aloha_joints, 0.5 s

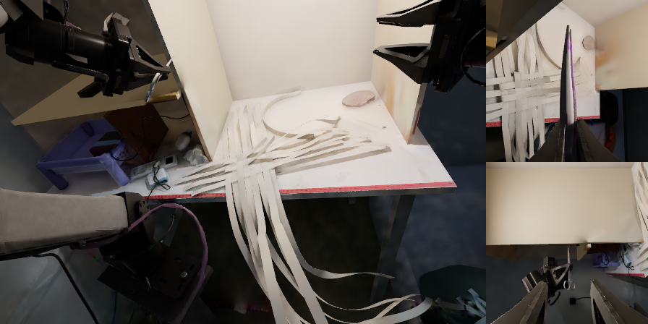R joints 40 88 48 39 -28 90, 299 15 298, 37 93 -1, -1 -1 -100, 33. L joints 34 51 62 -66 43 -16, 227 359 294, 73 -33 -60, 26 -67 69, 8. Camera -88 1 422, 61 47 -63, 44 -87 -23
[0.596, 0.883, 1.074, -1.144, 0.749, -0.272, 0.09, 0.706, 1.533, 0.843, 0.680, -0.485, 1.569, 0.37]

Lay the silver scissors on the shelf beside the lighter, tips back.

[0.887, 1.041, 1.244, -1.459, 0.702, 0.308, 0.00, 0.704, 1.533, 0.843, 0.670, -0.486, 1.569, 0.38]
